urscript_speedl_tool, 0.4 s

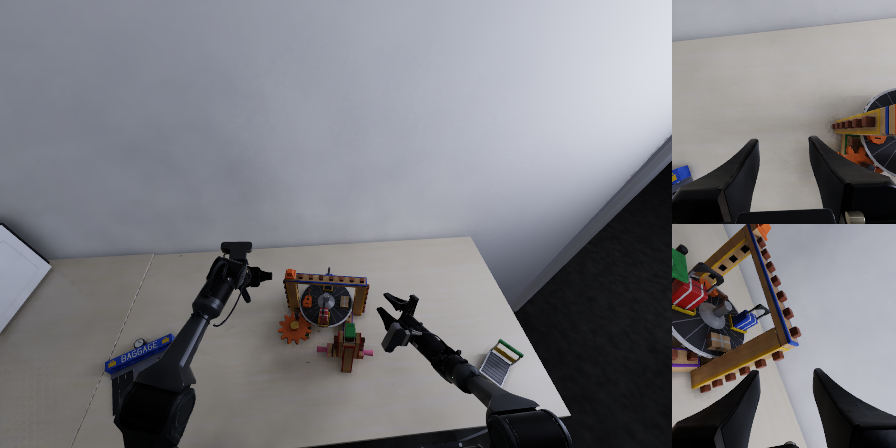R 161 761 407, -57 18 80, 31 -85 41, 45. L -248 720 465, -10 86 49, 99 7 8, 44. Camera 971, 2 72 69, 100 -2 0

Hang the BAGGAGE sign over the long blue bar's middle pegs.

speedl(in_tool([0.000, 0.000, 0.000, 0.00, 0.00, 0.00]), a=5) # right
rq_move(141) # right
speedl(in_tool([-0.044, -0.138, 0.017, 0.13, -0.18, -0.13]), a=5) # left
rq_move(142) # left
